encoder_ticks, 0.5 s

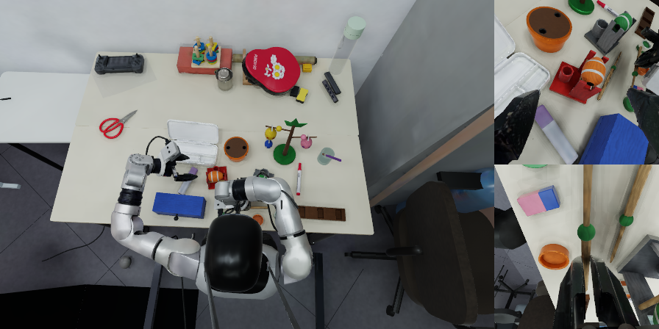R joints -117 -3 100 9 109 79 0, 194 -5 49, 0 -26 -97, 100 3 0, 7. L joints -45 80 -25 10 -52 40 -75, 298 194 150, 22 -79 -57, -85 -44 29, 83. Camera -5 -18 1004, 35 2 -94, 6 -100 0
714,2010,3183,2155,3290,2942,2043,7,1536,2960,1769,2163,1462,2504,1196,83

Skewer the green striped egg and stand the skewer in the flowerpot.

733,1806,3192,1992,3184,2963,2136,0,1536,2960,1769,2163,1462,2504,1196,83
